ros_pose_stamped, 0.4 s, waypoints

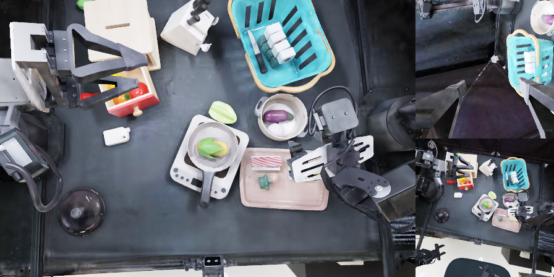R -37 -199 140, 50 14 -85, -26 96 1, 52. L 26 91 384, 7 -93 -36, -2 36 -93, 60. Camera -97 5 699, 13 0 -99, -4 -100 0
right_pose: {position: {x: -0.0374, y: -0.1988, z: 0.1401}, orientation: {x: -0.127, y: 0.954, z: 0.039, w: 0.267}}
right_gripper: {position: 0.0520}
left_pose: {position: {x: 0.0261, y: 0.0906, z: 0.3836}, orientation: {x: -0.027, y: 0.823, z: -0.566, w: 0.024}}
left_gripper: {position: 0.0595}

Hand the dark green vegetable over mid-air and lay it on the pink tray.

finished: true
